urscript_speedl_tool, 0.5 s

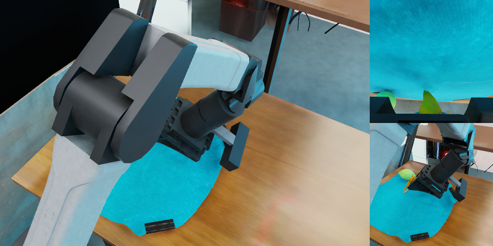R -68 552 441, -56 80 19, -31 1 -95, 35. Camera 610, 0 77 63, 100 0 0

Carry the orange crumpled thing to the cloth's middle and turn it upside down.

speedl(in_tool([0.017, -0.001, 0.016, 0.00, -0.07, 0.03]), a=5)
rq_move(0)
